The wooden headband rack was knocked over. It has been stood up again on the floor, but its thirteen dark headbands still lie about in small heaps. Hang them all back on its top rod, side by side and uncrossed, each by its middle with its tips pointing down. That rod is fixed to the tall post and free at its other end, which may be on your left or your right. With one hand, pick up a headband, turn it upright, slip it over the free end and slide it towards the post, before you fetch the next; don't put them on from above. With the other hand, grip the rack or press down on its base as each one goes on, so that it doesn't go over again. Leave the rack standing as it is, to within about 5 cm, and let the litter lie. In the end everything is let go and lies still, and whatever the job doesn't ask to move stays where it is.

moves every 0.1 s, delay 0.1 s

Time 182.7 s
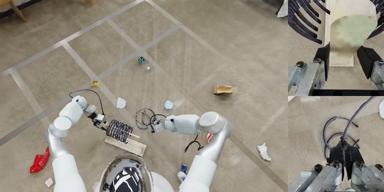C563 R517833358454585526462455581004e587691312 L440838352555576465463484408038e398721310

R513490493511485501497
R512491493511485501497
R511492493511485501497e514498492
R510493494512485501497e514499491
R509493495512486501497
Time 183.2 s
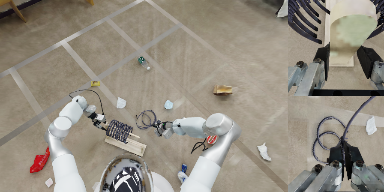C563 R522828355445578529442439555004e593687308 L440838352555576465463484408038e398721310

R508494495513486501497
R508494496513487501497
R508496496513487500497
R506496496514487500497
R504495497514487500497
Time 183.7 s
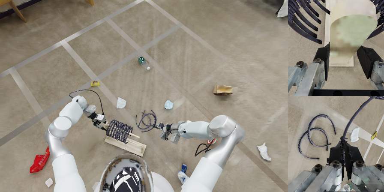C563 R525825353436571531432430521004e596687306 L440838352555576465463484408038e398721310

R504497496514488500497
R504497497515488500497e507506496
R504498497515488500497e507507496
R502497498515489500497
R501497497515489500497
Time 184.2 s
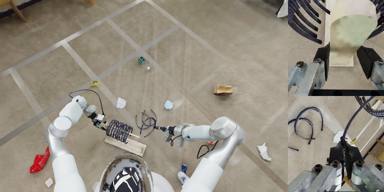C563 R525823351429562533431429485004e598689305 L440838352555576465463484408038e398721310

R500497496516489500497
R500498496516490500497
R499498495516490500497
R498498494517490499497
R497497494517490499497
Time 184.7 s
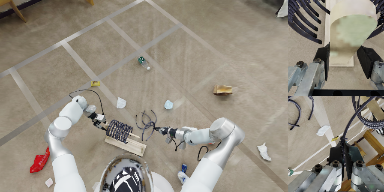C563 R524821349423552536437440451004e598693305 L440838352555576465463484408038e398721310

R496498493516490499497e512512492
R496499493517490499497e516515489
R497495497518493501497
R496496495518493500497
R496497494517493499497
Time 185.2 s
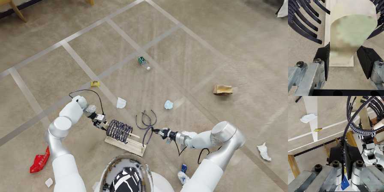C563 R521819344417543535448462424004e602699301 L440838352555576465463484408038e398721310

R497495497518494500497
R494494497519494501497e531531461
R495495497518495501497e527532461
R494495497518496501497
R492494498519496500497
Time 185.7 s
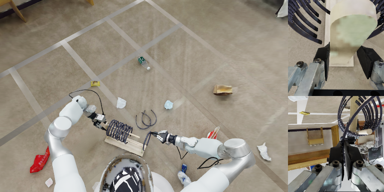C563 R517817340412533535460491409004e616712284 L440838352555576465463484408038e398721310

R486496501512498501497
R481499506506500501497e500521490
R479507505e495523495
R482514504
R487523503
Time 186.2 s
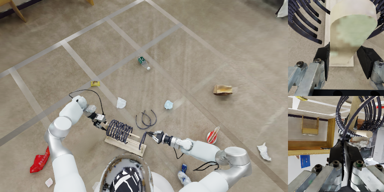C563 R509817341411527537463506407004e617724277 L440838352555576465463484408038e398721310

R490526503e489527497
R491525507503500499497e489529493
R490523511506501498497
R482514517510499495497
R478507518512498493497
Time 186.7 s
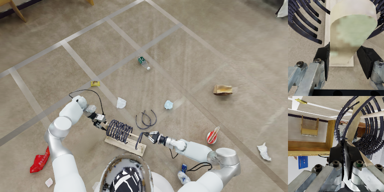C563 R502829343412527538464513408004e610735278 L440838352555576465463484408038e398721310

R484500515509499495497e494512497
R486499509504500498497e496513493
R487501507
R485500506501500500497
R488500506
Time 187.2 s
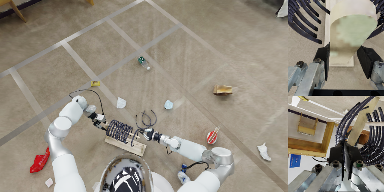C563 R494829349413529540467524409004e606740280 L440838352555576465463484408038e398721310

R492501506
R493500506501500499497e497508497
R494500505e497508495
R494500504
R493501503
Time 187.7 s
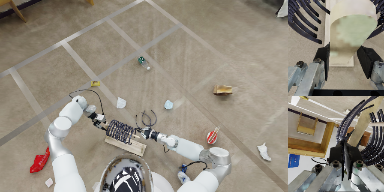C563 R490829351413530540467526409004e604743280 L440838352555576465463484408038e398721310

R494500503501500500497
R497500502
hold
hold
hold
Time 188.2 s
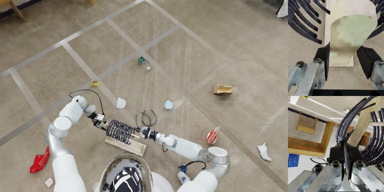C563 R488829352413529540467527409004e603744281 L440838352555576465463484408038e398721310

hold
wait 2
R500501500500500500520
R500500500500500500520
R500500500500500500516
R500500500500500500506
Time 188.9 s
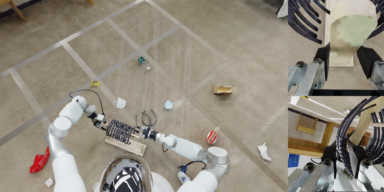C563 R488830352413529540467527409019e603744281 L440838352555576465463484408038e398721310

hold
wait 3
R510498497498500499500
R521496495497501499500
R526499501492505496500
R524504506486508493500
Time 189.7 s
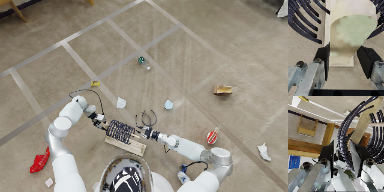C563 R493830352415533541466524409023e606741279 L440838352555576465463484408038e398721310

R516504509485508494500
R512506511486508494500e505494499
R510510512486509493500e501498500
R509510514487510494500
R508510512487511494500
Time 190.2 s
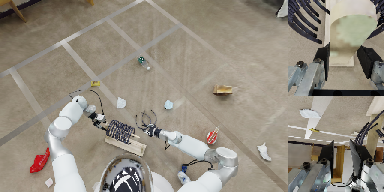C563 R503836357427554542452504412023e609737279 L440838352555576465463484408038e398721310

R507510513487511494500
R506508512488511494500
R508508513489512493500
R509508512489513493500
R508507512489513494500
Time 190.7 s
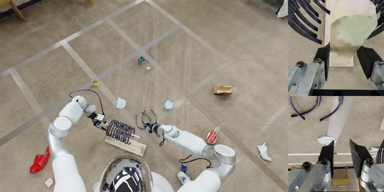C563 R509843362445573541433492426023e607737282 L440838352555576465463484408038e398721310

R509507512490513494500
R511507514490514493500
R512507513491515493500
R511505513492514493500
R512507511492515493500
